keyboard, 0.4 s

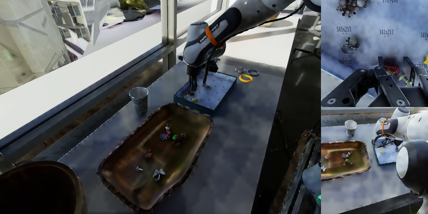R 146 555 758, 0 100 0, -2 0 -100, 35. Camera 574, -3 66 75, 100 4 0

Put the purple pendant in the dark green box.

> a4 r43 s9 x1
